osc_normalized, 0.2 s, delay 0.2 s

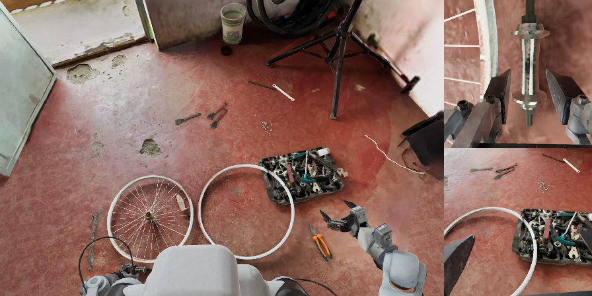R 298 -459 524, 76 31 -57, 36 -93 -1, 101. L 115 394 44, 28 -21 -94, -94 13 -31, 35. Camera 52 -48 1488, 46 -1 -89, -2 -100 0

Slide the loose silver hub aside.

[0.000, 0.000, 0.000, 0.000, 0.000, 0.000, -1.00, 0.014, 0.002, -0.030, 0.000, 0.000, 0.000, 0.29]
